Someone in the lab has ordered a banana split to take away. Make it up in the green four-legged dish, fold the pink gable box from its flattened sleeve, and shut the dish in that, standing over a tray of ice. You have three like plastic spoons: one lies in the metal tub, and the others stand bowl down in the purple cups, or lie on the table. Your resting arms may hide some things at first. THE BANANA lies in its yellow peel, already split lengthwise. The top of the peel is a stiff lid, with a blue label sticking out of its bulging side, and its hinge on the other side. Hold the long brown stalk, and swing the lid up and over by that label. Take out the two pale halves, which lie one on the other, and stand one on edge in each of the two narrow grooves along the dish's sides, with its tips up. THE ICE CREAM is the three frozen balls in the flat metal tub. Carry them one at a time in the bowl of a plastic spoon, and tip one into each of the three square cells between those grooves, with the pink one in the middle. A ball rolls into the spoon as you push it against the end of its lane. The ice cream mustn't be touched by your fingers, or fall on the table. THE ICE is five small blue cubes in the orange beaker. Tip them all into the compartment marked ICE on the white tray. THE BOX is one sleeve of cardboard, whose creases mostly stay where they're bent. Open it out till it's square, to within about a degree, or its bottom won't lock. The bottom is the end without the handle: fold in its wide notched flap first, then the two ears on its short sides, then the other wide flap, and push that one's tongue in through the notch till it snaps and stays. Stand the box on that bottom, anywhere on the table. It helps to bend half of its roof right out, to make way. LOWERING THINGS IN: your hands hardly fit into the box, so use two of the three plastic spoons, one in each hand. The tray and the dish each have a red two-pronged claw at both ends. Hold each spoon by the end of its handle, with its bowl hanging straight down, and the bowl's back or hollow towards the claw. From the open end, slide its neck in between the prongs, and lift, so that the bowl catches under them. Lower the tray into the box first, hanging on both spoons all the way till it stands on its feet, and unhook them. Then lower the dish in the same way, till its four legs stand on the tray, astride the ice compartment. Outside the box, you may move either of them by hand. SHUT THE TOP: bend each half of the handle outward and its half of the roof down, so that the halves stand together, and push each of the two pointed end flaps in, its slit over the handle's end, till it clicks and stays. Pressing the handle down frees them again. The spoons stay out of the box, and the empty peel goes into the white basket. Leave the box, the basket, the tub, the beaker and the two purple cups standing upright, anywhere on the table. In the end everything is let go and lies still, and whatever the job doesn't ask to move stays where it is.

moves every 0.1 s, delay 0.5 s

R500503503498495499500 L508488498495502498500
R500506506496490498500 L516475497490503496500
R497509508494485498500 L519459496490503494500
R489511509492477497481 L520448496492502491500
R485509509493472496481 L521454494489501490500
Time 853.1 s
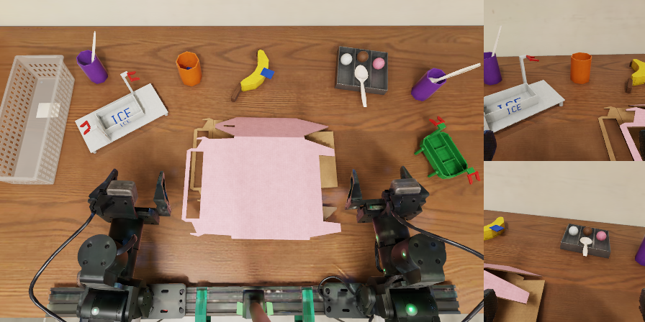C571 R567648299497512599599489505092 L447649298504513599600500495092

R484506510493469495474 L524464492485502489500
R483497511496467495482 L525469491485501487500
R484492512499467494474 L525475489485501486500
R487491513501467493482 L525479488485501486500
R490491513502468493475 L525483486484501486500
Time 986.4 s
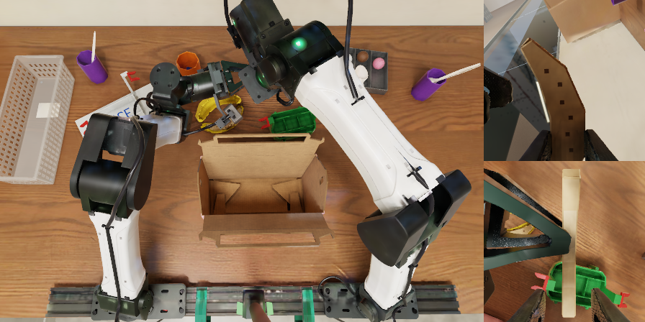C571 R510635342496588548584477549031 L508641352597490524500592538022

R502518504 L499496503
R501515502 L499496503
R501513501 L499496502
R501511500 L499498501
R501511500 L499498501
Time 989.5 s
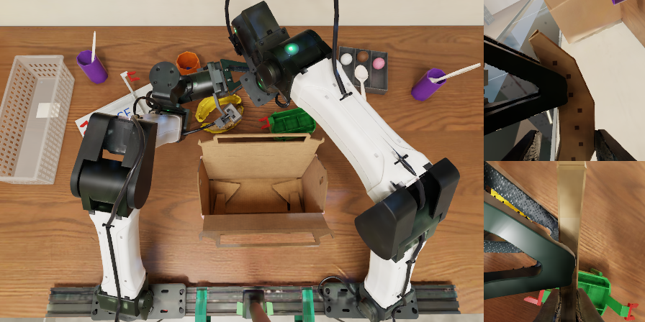C571 R511643345498589546583477550011 L508641352597490523500592540037

R503497501 L485507495
R503497501 L486508494
R503498501 L487509492497501501500
R503497502 L488511492496501502500
R502497502 L490510490497502502500
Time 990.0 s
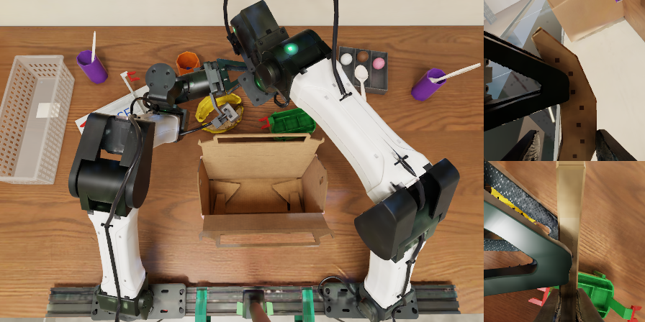C571 R510642345495589546583478551011 L505640352596488523501591541037

R501498501 L490508490498502501500
R500498501 L491506490
R500498501 L494507491497502501500
R500498500 L497508492497502501500
R500498500 L498507492498502501500
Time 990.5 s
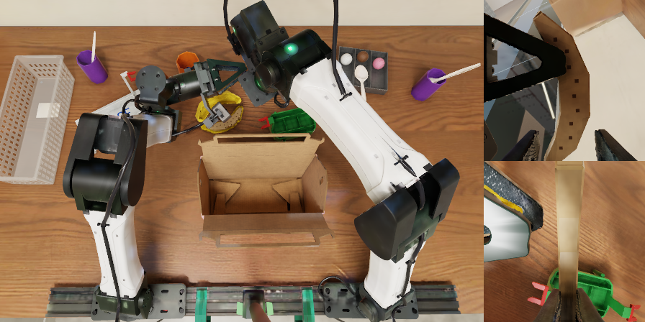C571 R510642345496589546583477550011 L501641352596488525500591541037

R500498500 L498507492498502501500
R499498500 L498507492497502502500
R499498500 L498505494
R500498500 L498501496
L499497498
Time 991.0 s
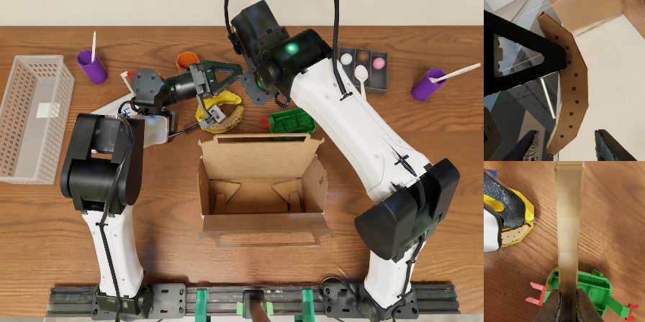C571 R511642345497589546583477550011 L499641352596488525501591542037

R499498500 L500496499
L500496500
L500497500
hold
hold
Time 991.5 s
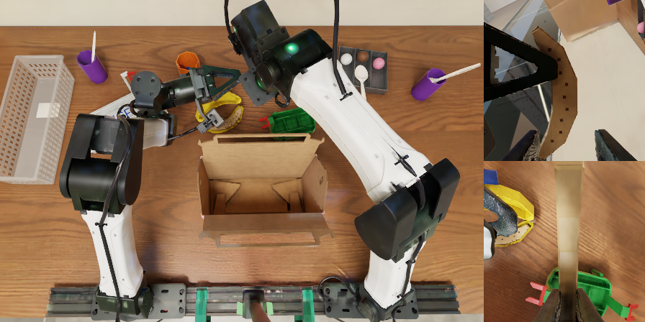C571 R511642345497589546583477550011 L498643350597490524500592538037

hold
hold
hold
hold
R505496500500492498490 L493500506493495500500
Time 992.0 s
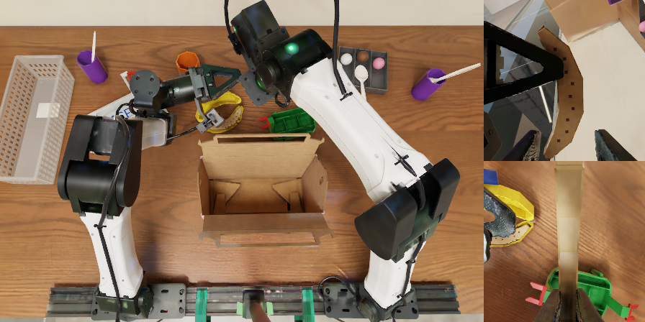C571 R511642345497589546583477550011 L498642350597490523500592540037

R511493500500484495490 L485500513487491500500
R515492500499477493490 L480497517485486500500
R516493499499473492490 L479495520485484501500
R514499496498471491490 L482498518484484501500
R512504495497470491490 L483500516485484501500
R512511493496469490490 L485503512484483502500
R513518492495469490490 L487506511483483502500
R513525492494469489490 L488505510484483502500
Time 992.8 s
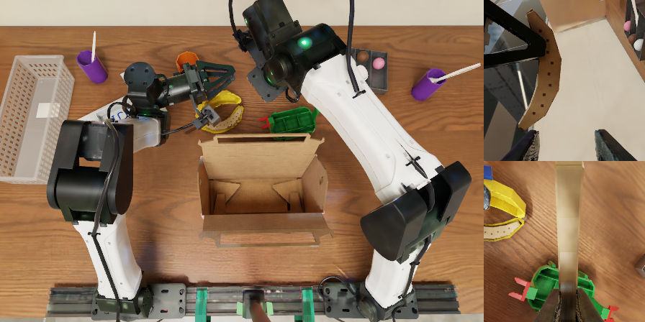C571 R516638347495588547574472561011 L493644353594498534496598518037

R513528493495469490490 L489506509484483502500
R512532493496468491490 L491509507482483502500
R512535493496468491490 L492509506481483501500
R512539492496468491490 L494509506481484501500
R512542491496468491490 L496509505481484501500
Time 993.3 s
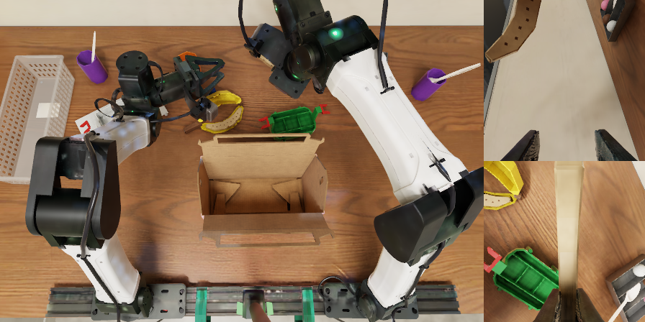C571 R523638347490589544547465581011 L488645357585513550491599490037

R512546490495468491490 L499508504481484501500
R513548490495469491490 L500503505482485500500
R510549491495472493490 L500499507484484500500
R509552490494474493490 L500495510485484500500
R504550489494481496490 L502494509485484500500
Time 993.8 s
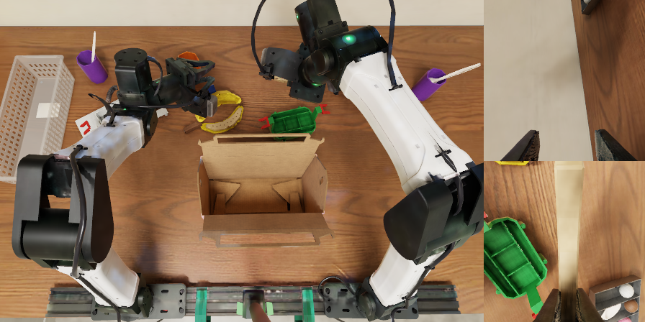C571 R530649348487591539513463592011 L482651357572533561493591459037

R501551488493487497490 L503494509485484500500
R499544487492492499490 L503495508485484500495
R498536487491495499490 L503495508485484500495
R498531488491496500490 L504497507485484500500
R498529489492497500490 L505500507485484500500
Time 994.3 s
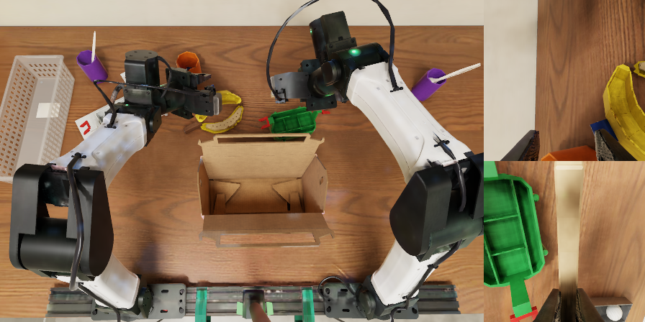C571 R536660349485592537482461590011 L480659354559555559501573432037

R498529489491497500490 L506506506484485500500
R499529489491498500490 L507511505482484500500
R499525490492498500490 L507517504481484501500
R500516492495499501490 L508520503480484501500
R500505496 L510520501481484501500
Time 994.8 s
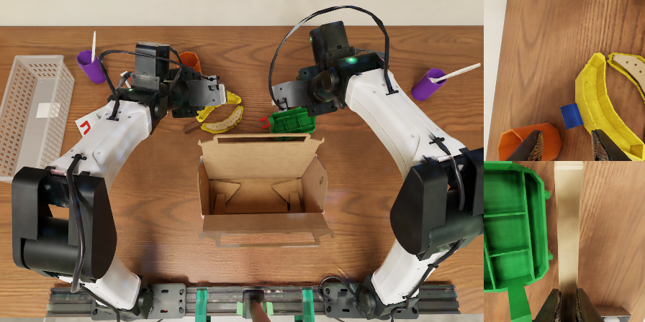C571 R536663349485592536477461589011 L478660351546572553514553416033

L512520500481484500500
L515522496482485500500
L516522496484486500500
L516519497487488500500
L516517499490490500500
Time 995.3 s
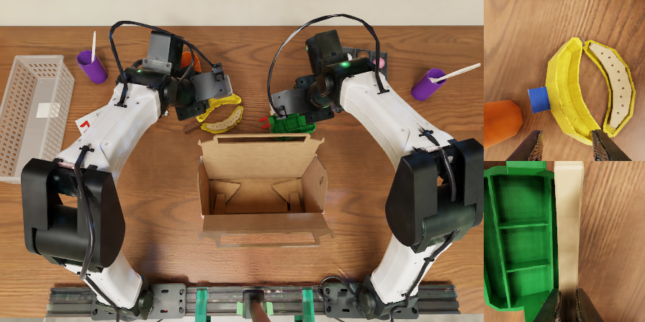C571 R535671346484594529475468591011 L478664348535585540528531409033

L514515500492492500500
L514514501493494500500
L513513501493495500500
L512512503495496500500
L513512503495497500500
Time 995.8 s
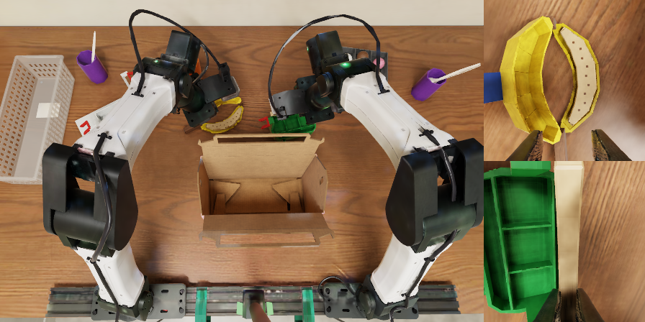C571 R535671346483594528475468591011 L480670343528593525544510411033

L513513502495497501500
L513513502495497501500
L512511504497498500500
L510509506
L510508507
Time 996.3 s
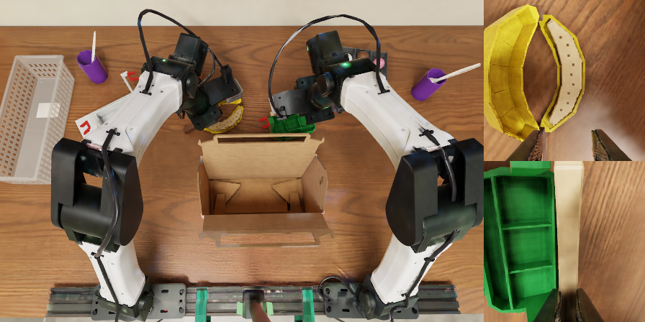C571 R535671346483594528475468591011 L482672340526595518551502414033

L510508506
L510508506
L508507505
L505504504
L502501504
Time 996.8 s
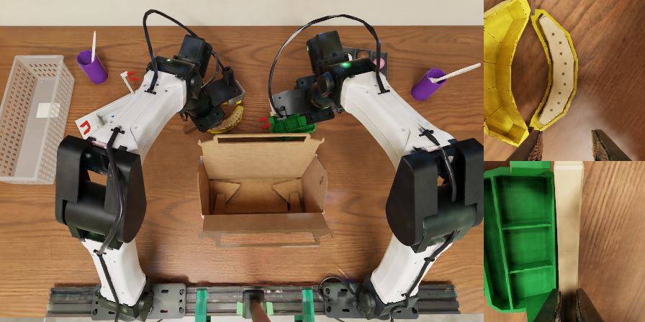C571 R535671346483594528475468591011 L483673339525595515554499416033

L501499503
L501499502
hold
hold
hold
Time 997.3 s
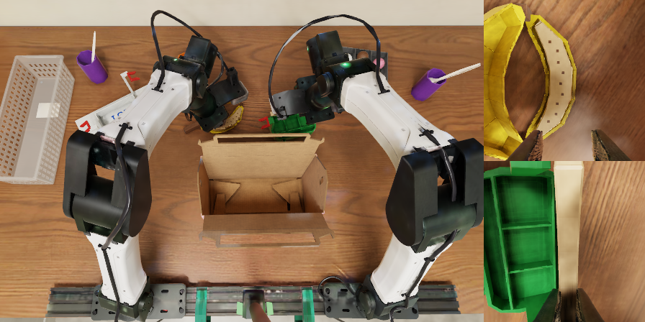C571 R535671346483594528475468591011 L485676340525596514553498415033

R502504502
R504509503500502500490
R504515504
R502520503
R501520502
R500522500497500499490
R501519496497500499490
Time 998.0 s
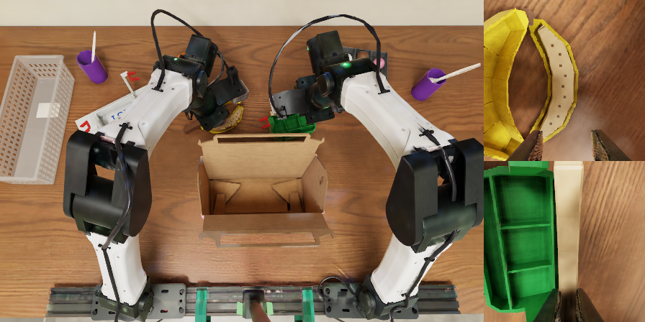C571 R536671346483594530476467591011 L485675340526596515553499415033

R502516493497500499490
R502514494493500497490
R501511498489500497490
R499508504488500496490
R498505510489500497490
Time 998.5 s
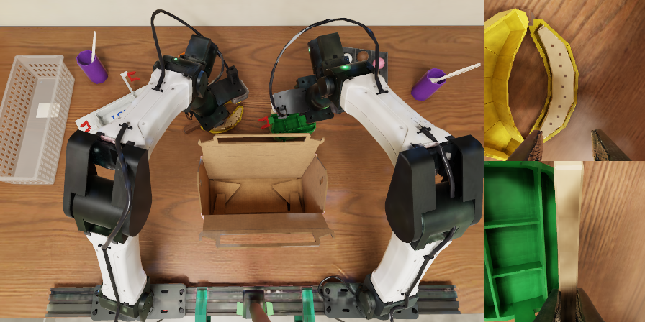C571 R536674348483593531476465591011 L485675340526596515553499415033

R498507509489500496490
R498509509489500496490
R498510509489500496490
R498512509489500496490
R498512509493500497490
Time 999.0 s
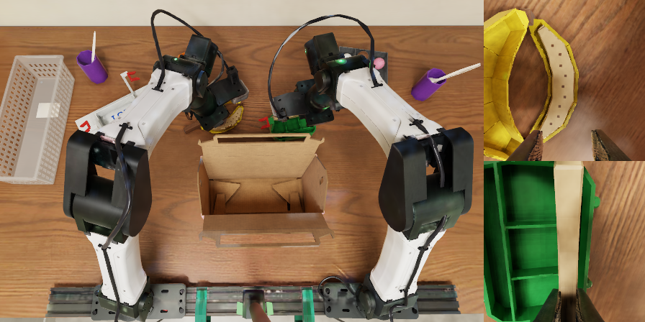C571 R537676345486597518475479595011 L485675340526596515553499415033

R498512507497500498490
R499512504
R500510502
R500508503
R499507503
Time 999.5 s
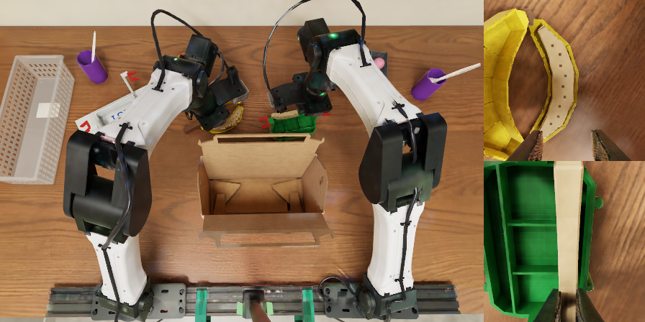C571 R536676346491600502475496597011 L485675340526596515553499415033

R499506502
R499503502
hold
hold
hold
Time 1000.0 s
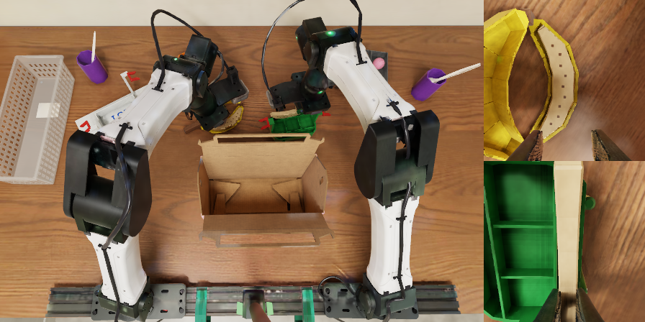C571 R536678347491600500475497597011 L485675340526596515553499415033

hold
hold
R500500499500501500514
R500500499500501500512
R500500499499500500509
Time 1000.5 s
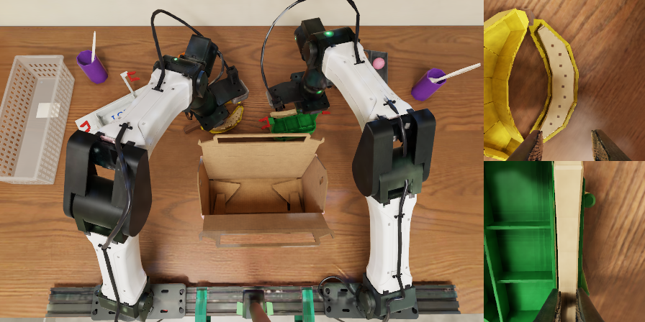C571 R536679348492600500475498597011 L485675340526596515553499415033

hold
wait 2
R500491498 L502509502
R500481497 L504518504500501501500
R500475498 L505525503
R499474500 L503525500498502501500
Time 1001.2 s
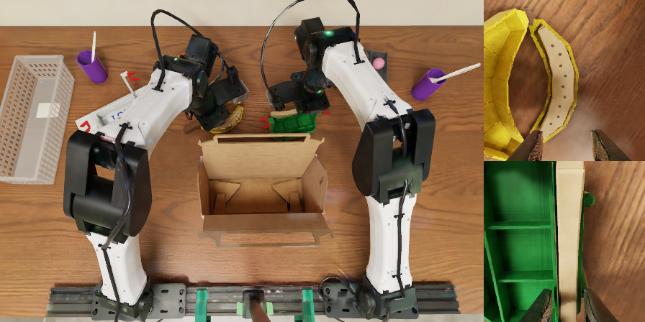C571 R536679348492600500475498597022 L485675340526596515553499415033

R499476500 L502521499
R499480501503500501500 L500514497
R499481502503500501500 L500513495
R499481500 L500513495
R499480501503500501500 L500515495497501501500
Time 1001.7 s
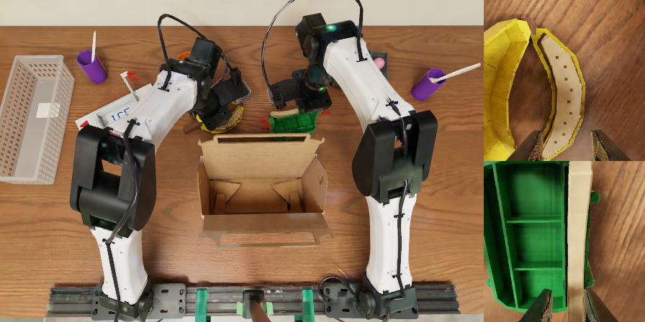C571 R537675347493600498475501597022 L487680343526595516552500415033

R499482500503500501500 L499516494497501501500
R499481500503500501500 L500516495497501501500
R499479500503500501500 L500514495
R499480501503500501500 L500512494
R499484501503500501500 L499509494
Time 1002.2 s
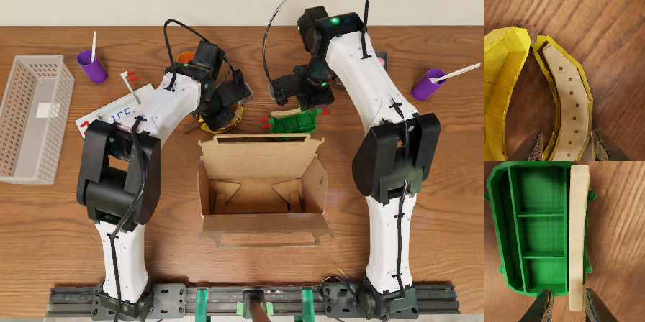C571 R537670346493600498475501597022 L488684344526595517552501415033

R499488501503500501500 L498507494
R499490500 L498506494
R499490500 L498506494
R499490500 L498506494
R499490500 L499504496
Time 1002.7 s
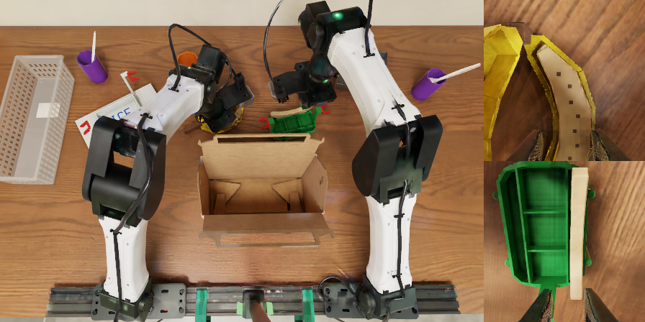C571 R537667346493600498475500597022 L488687345526595516552500414033

R499490500 L499502498
R499490500
R499492500
R499496499
hold
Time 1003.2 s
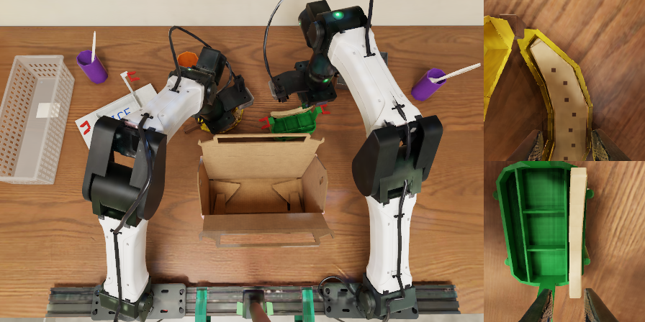C571 R537667346493600498475500597022 L488689343525596514552499414033

R500502498
R500503498
R500503499
R500503499
R500503499
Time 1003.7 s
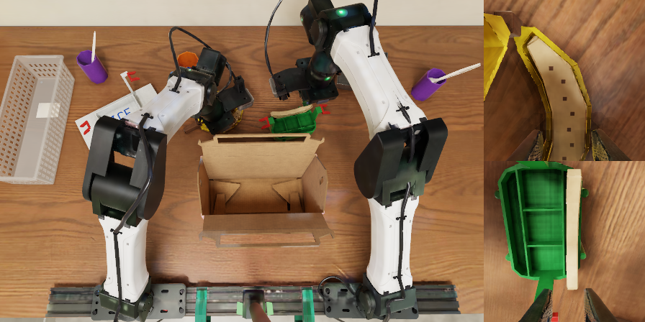C571 R537664347492600501475497597022 L488689343525596514551499414033

R500503498
R499503499
R500502499
hold
L500501500500500500467
L500501500500500500467
L500500500500500500478
L500500500500500500478
L500500500500500500478
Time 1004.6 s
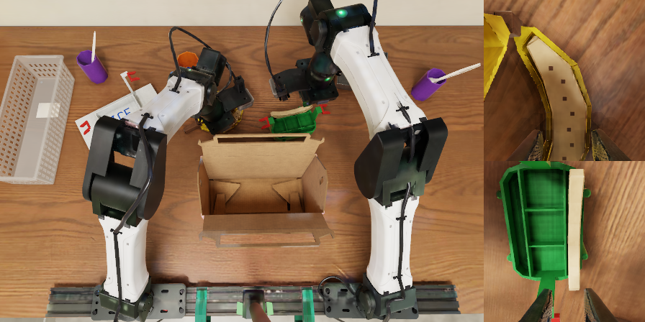C571 R537664346492600500475498597022 L488689343525596514551499414033

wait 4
R497483499501508502500 L498481498503503499490
R495466497503515503500 L496462497507505498490
R493453500506522504500 L499455503513510497490
R490445503509525505500 L504449514520513495490
R491447503510527506500 L507450523524515493490
R491453502510528506500 L507454522524516493490
R492460500509528506500 L506458520523517494490
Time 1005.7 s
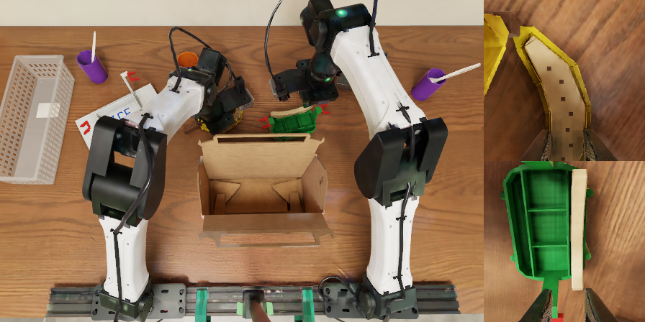C571 R537663344493600498480501598022 L488689342525596513549499413022

R493463499508528506500 L505458520523517494490
R494466499508529505505 L506456519524517493490
R496471498507529505505 L506455518524517493490
R497475498506529504500 L507454516524517493490
R498478498505529503500 L507454516524518493490
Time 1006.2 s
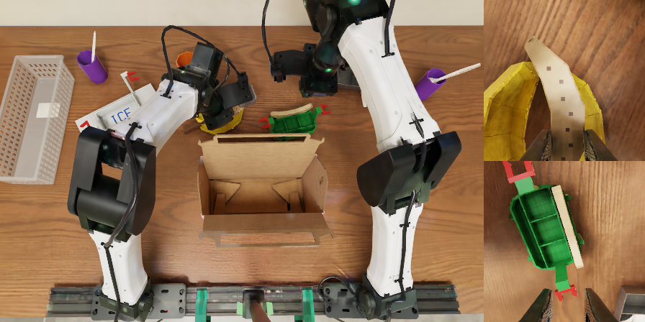C571 R534647344489599509511492599022 L491679348534589530533518407022

R499479499506530503500 L508455514524518493490
R499479499507530503500 L508455512525518493490
R500479498507530503500 L509455509525518493490
R500479498507530503500 L509455508524518493490
R500482499507530504500 L510455506524518493490
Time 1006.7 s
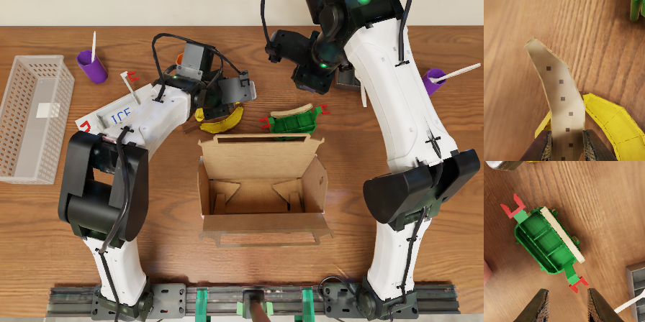C571 R530637342488597520542487590026 L494672355547577543516541410022

R501485500508531504500 L510456505525518493490
R502490500507531503500 L510459502524518494490
R502493499507531503500 L510462500523518494490
R502500500508531503500 L510465499523518494490
R502505499508531503500 L510470498522518494490
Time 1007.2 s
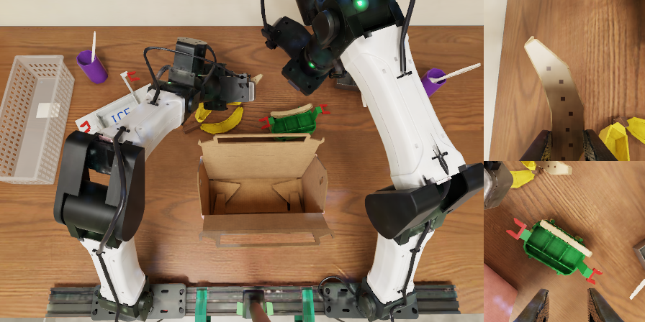C571 R527632340491595528567485573026 L498666360561562550503562421022

R505501500506523502500 L511476496521518494490
R507496502505515500500 L511483494519518495490
R508492504505509500500 L511489492518518496490
R507492504505506499500 L511489491518517496490
R506492503504504499500 L511488491519517495490
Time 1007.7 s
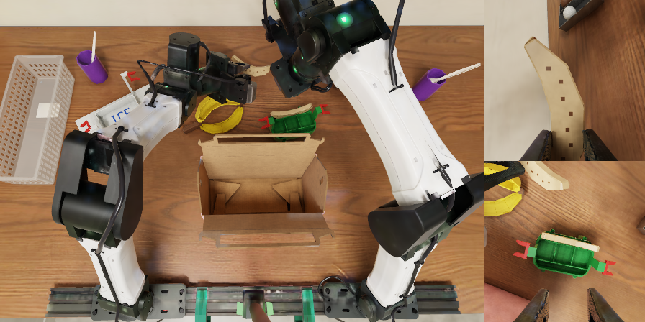C571 R523633339498593537589485542026 L504654363577538551493585448022

R505492503504503499500 L512488490519518495490
R504493503504502499500 L513490488518518496490
R503495502503501499500 L514488487519518496490
R502498501 L516483488521518496490
L516480488522518495490
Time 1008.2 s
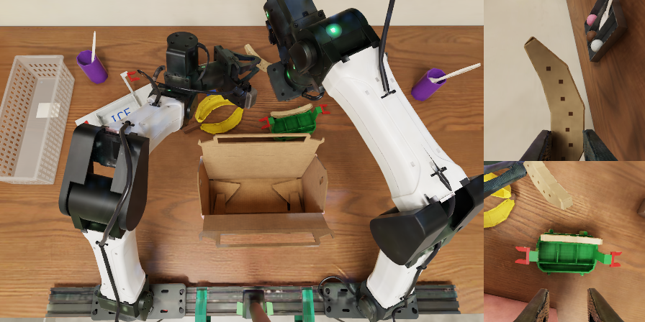C571 R524634338501593538594486532026 L509649362588521543490596473022

L519478488522518495490
L521478487522519495490
L521479486521519496490
L520480486521518496490
R499510504 L514483489515513497490
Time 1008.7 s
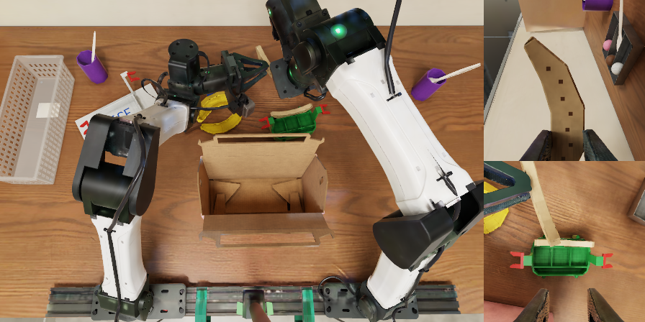C571 R525631339503591541594484529026 L513648359596507528493600500022

R499516507 L509486494508508499490
R501521507 L504488498504504499490
R502516504 L503486501504503499490
R502515504 L503487502503502499490
R502514505 L503487502503501499490
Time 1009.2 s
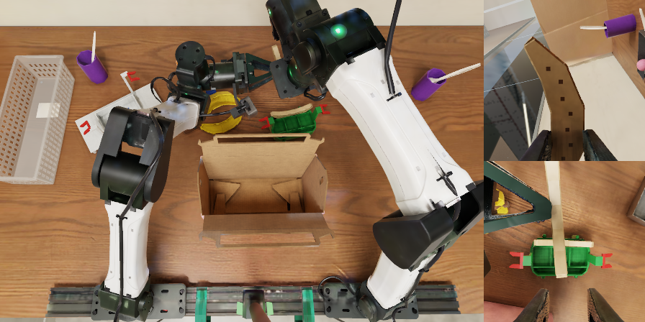C571 R525631340503591542594484529026 L521644354600495506503595530022

R502515505 L502489501
R503515504 L501493501
R503516505 L501494500
R504518505497499499500 L501495500
R504516505497499499500 L500497500
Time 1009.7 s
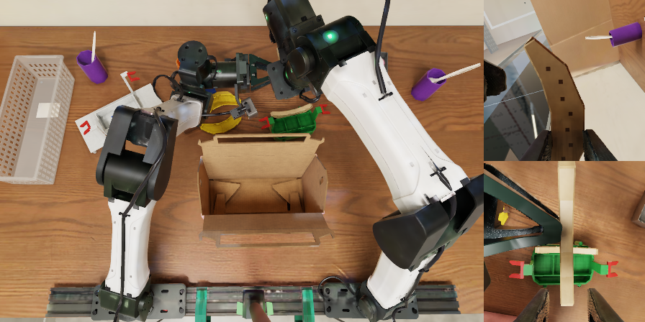C571 R524636341503590543594484529026 L522644353600495502504595532022

R504514504497499499500 L500497500
R503514503497499499500 L500497500
R503513503497499499500 L500497500
R503513502497499499500 L500497500
R503512503497499499500 L500497500
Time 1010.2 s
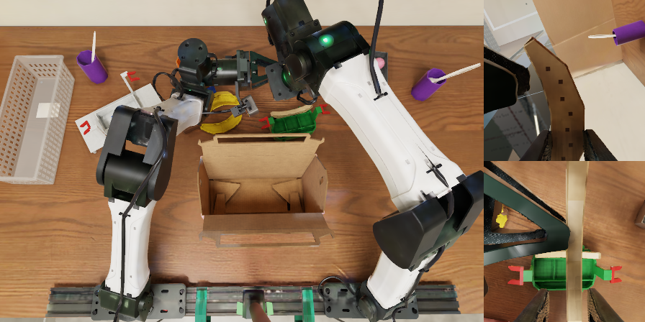C571 R524638343502590543594484529026 L522642353600495502504594533022

R503512502497499499500 L500497500
R502511502497499499500 L500497500
R500510501 L500497500
R499507501 L500498499
R499503500 L500498499
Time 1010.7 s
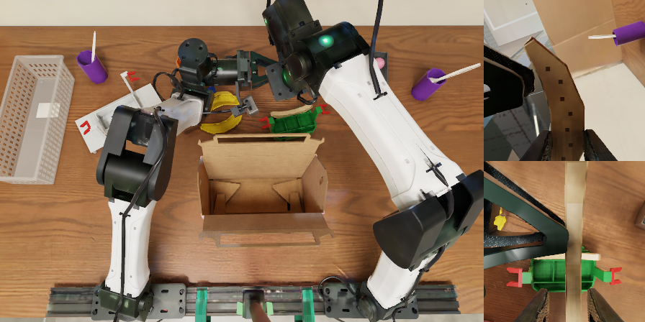C571 R524639343503590543594484529026 L522642353600495502504594533022

L500498499
L500498499
L500498499
R501500501 L499498500
R503501502 L499498500
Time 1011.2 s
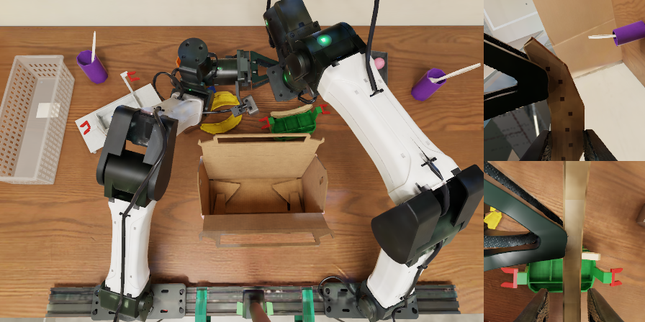C571 R525642344503591541594483530026 L522642353600495502504594533022

R503501502
hold
hold
hold
hold
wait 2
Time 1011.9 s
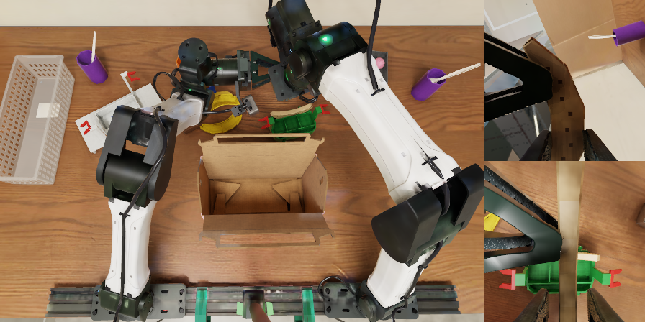C571 R525642344503591541594484530026 L522642353600495502504594533022

hold
R499499499500500501474
R499499500500500501474
R500499499500500500490
R500499500500500500490
R500499500500500500490
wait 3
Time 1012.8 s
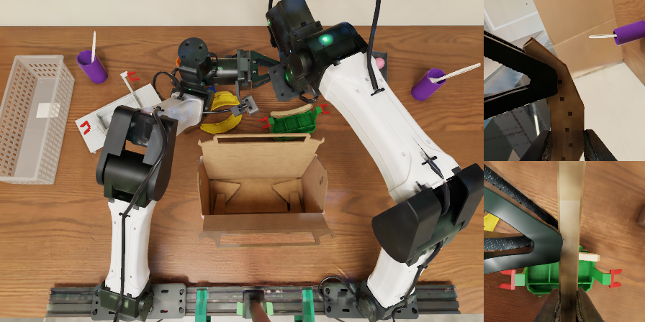C571 R525642344503591541594484530011 L522642353600495502504594533022

hold
L500500500500500500516
L500500500500500500516
L500500500500500500513
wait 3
L492502500
L486502500
L483503499
L484505500
L484507500
L486508498497500501500
L486509497497500501500
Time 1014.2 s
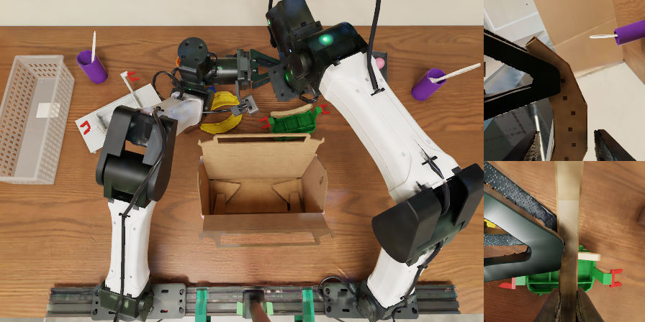C571 R525642344503591541594484530011 L522641353600495501505594534036

L485509497497500501500
L485509498496500500500
L486510498496500500500
L488512499494499501500
L492515499494499501500
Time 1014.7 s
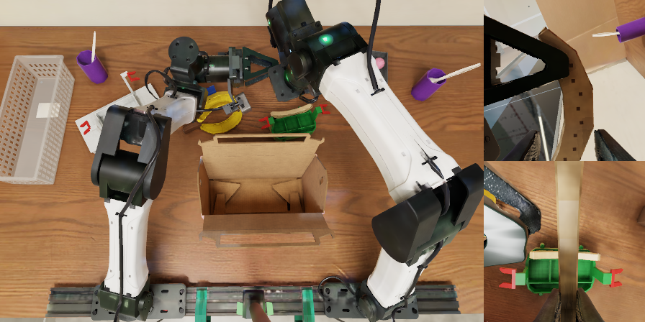C571 R525642344503591541594484530011 L518640353600494500505593536036

L494514499495499501500
L495513499495499501500
L495513499495499501500
L495512499496499501500
L496509500497499501500
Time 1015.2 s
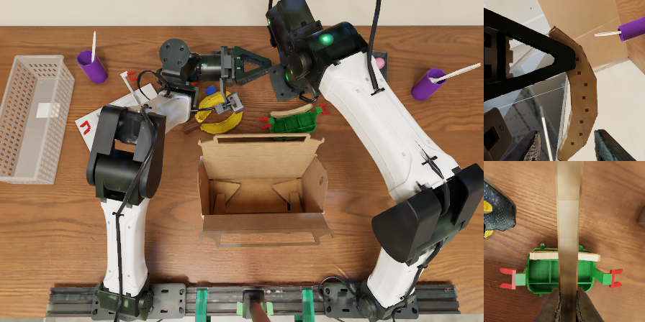C571 R525642344503591541594484530011 L514639353600494500506593537036

L497506501
L498504500
hold
hold
hold
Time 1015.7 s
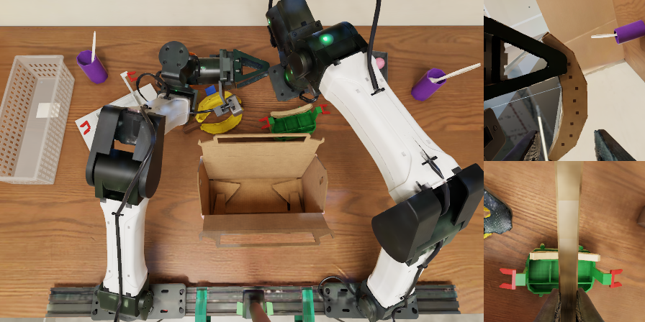C571 R525642344503591541594484530011 L513641352600494500505594534036

hold
R503505498500493498490 L494504499493496501500
R505509496500485496490 L488508497486491502500
R508514492498479494490 L484507498484487502500
R511511487498475493490 L482503500486484502500
